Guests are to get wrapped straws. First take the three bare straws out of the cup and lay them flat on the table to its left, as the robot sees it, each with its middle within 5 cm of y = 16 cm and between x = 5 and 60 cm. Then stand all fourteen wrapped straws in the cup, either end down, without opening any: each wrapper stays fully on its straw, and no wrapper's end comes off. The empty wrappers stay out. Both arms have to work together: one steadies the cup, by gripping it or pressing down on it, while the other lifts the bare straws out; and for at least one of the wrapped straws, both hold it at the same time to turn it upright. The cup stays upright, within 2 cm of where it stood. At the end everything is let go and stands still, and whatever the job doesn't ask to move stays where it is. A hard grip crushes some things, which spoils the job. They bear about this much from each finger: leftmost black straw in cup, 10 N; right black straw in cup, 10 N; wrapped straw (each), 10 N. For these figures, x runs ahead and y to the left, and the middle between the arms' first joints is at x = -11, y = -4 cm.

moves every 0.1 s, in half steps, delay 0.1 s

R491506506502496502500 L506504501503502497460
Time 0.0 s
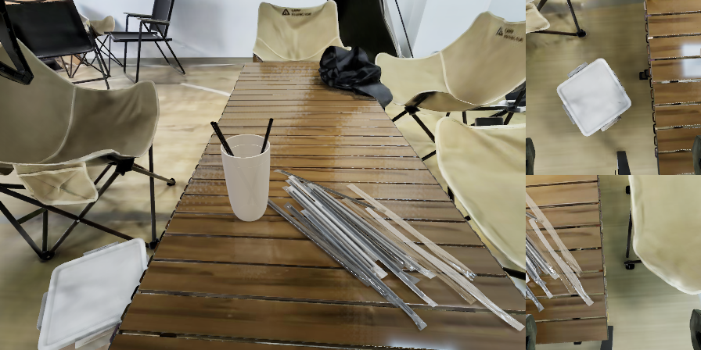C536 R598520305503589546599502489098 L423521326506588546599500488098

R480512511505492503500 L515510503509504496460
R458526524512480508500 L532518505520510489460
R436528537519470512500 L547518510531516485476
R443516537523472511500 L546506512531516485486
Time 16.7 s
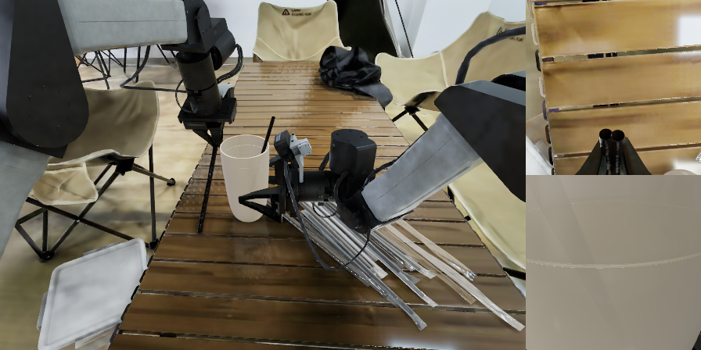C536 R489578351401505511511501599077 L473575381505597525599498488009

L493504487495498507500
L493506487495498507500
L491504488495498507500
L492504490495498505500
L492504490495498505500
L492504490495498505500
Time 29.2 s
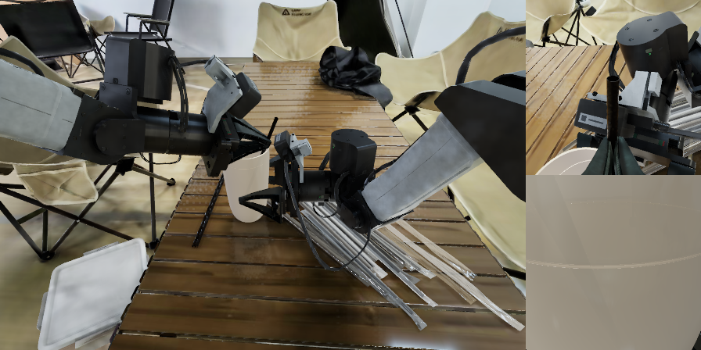C536 R489578351401505510510501599077 L500553346586533539532525409004

L514470499509506494500
L514468499509506494500
L514470499509506494500
L515454501509500494500
L515438501509496494500
L513398501511482493500
L508358500513472493500
L504320501516462490500
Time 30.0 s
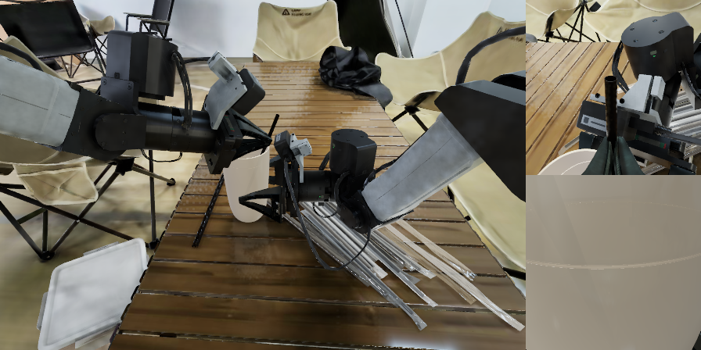C536 R489578351401505510510501599077 L501551346584535543536525410004

L497352507514468491500
L487366513508460492500
L481380515501454496500
L478362511500448498500
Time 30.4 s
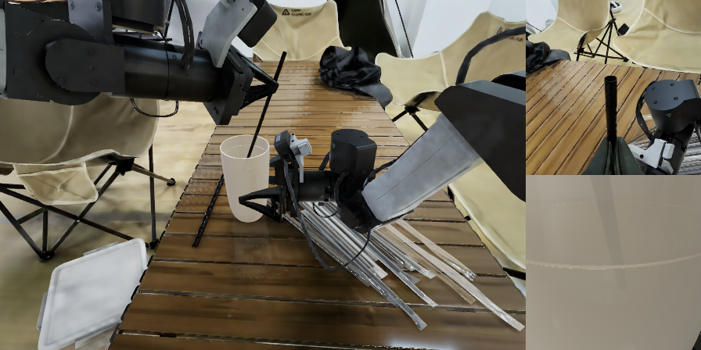C536 R489578351401505510510502599077 L502530346577530556549529418004

L461352509501446496500
L441362511497442495500
L415418513484444500500
L405464513474448502500
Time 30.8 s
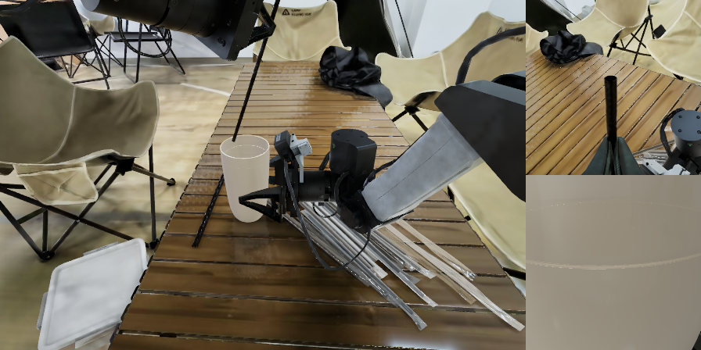C536 R489578351401505510510502599077 L500512348562531572566528431004

L400506510468458503500
L399524506467466501500
L409518506473474498500
L418512502476480495500
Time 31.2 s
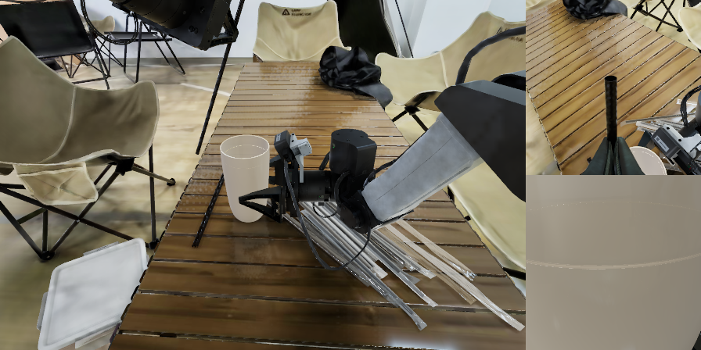C536 R489578351401505510510502599077 L487517350545547575578520441004

L426510500478484493500
L434508498480486492500
L439516501478486493500
L446524504476486495500
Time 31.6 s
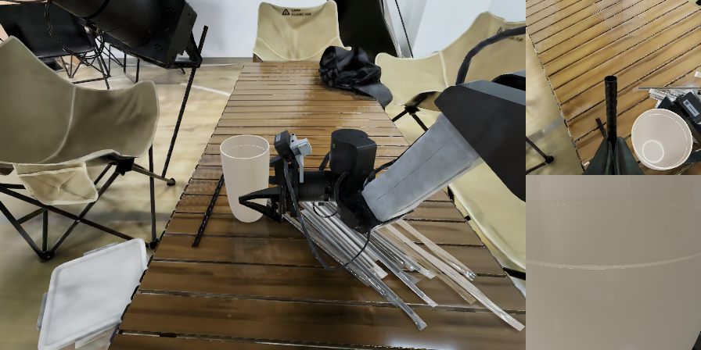C536 R489578351401505510510502599077 L474525352536560571584512447004

L455524508478488495500
L463538516477486497500
L466544524475486497500
L475534524481486496500
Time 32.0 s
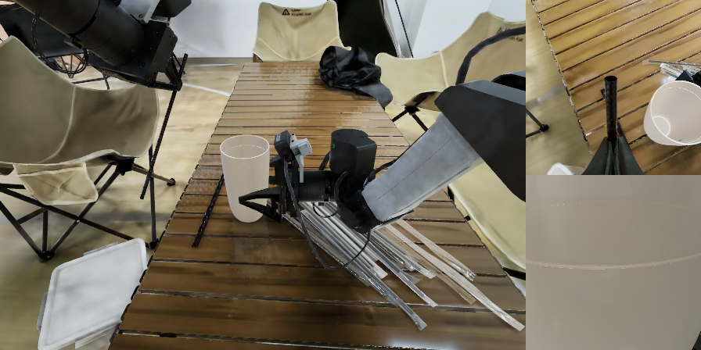C536 R489578351401505510510502599077 L465536353529573562588504453004

L480536531481484498500
L487538534479482498500
L491532535484484500500
L493540541482480502500
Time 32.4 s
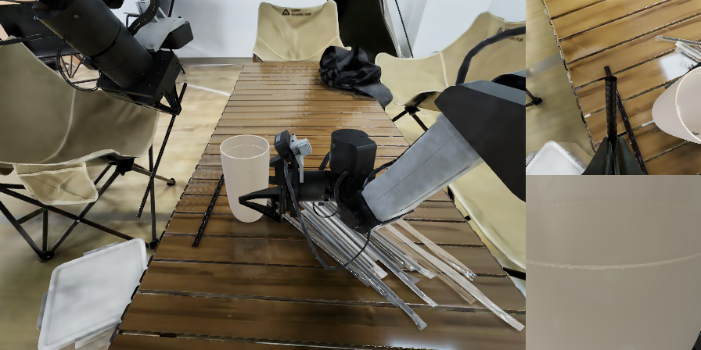C536 R489578351401505510510502599077 L463545356524581554591500459004

L495544542482478504500
L498540546485478505500
L500546545483476506500
L504550544481476508500
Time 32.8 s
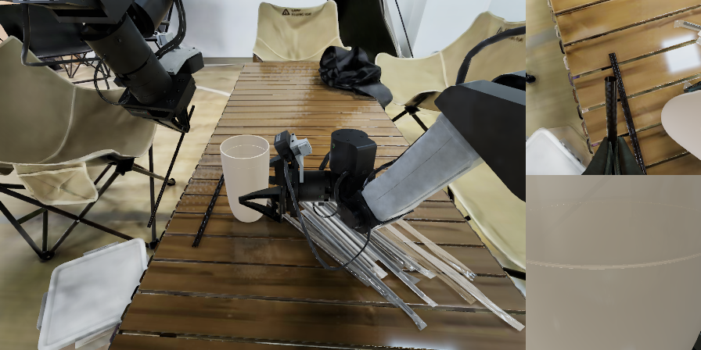C536 R489578351401505510510502599077 L463556362518588544594498467004

L506546544483476508500
L505542540483478508500
L505534530485482507500
L506524525489484505500
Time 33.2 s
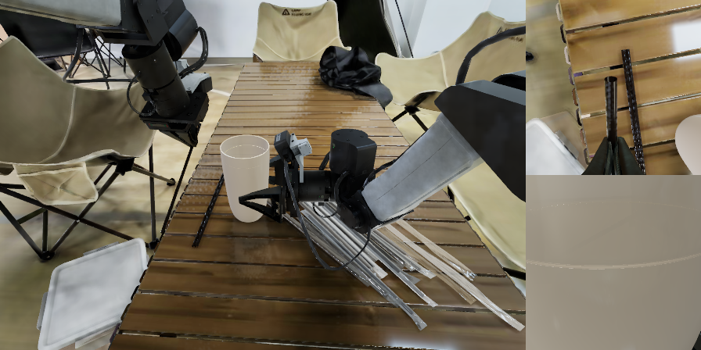C536 R489578351401505510510502599077 L464567368510594534597498477004

L502518520491486504500
L502514516493488504500
L503508516495492505500
L503506514497492505500
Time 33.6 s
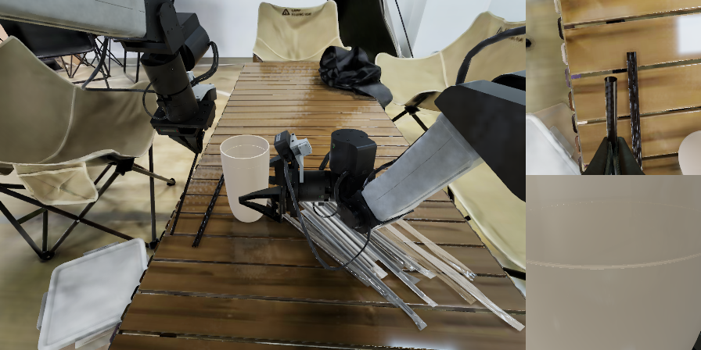C536 R489578351401505510510502599077 L464572371506596528599499483004

L503504512497494505500
L503504512499494504500
L503504514499494504500
L503504512499494504500
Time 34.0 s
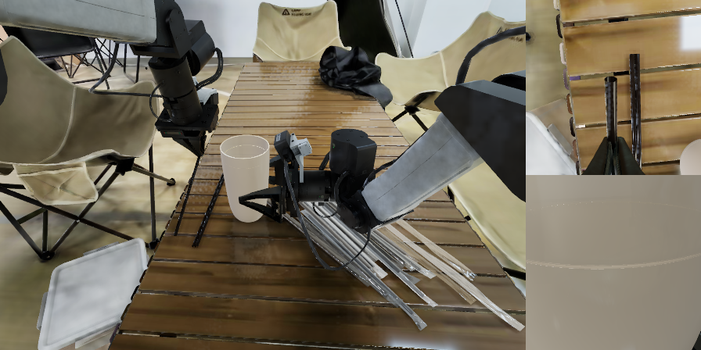C536 R489578351401505510510502599077 L465575372504597525599499485004

L502498510
L500494508
L499490506
L502488508
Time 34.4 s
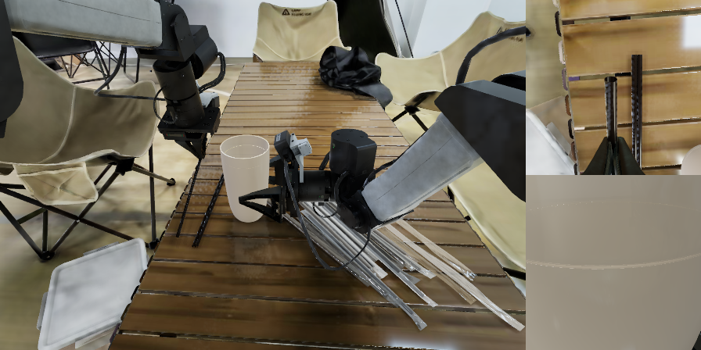C536 R489578351401505510510502599077 L465576373503597523599500487004

L502490508
L502490508
L502490508
L502490508
L502490508
L502492508
L499496504
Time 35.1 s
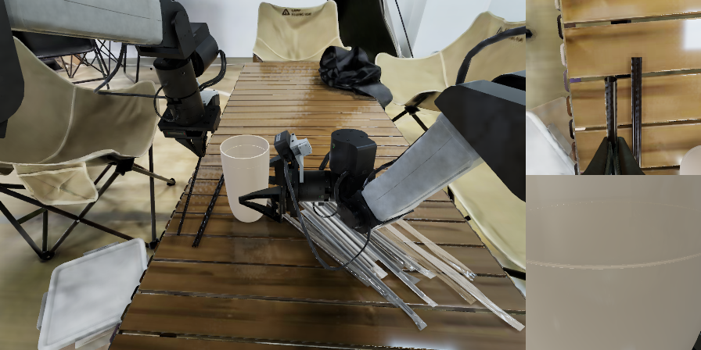C536 R489578351401505510510502599077 L465575373503597524599501487004

hold
hold
hold
R500500500500500500521 L498510502494500501500
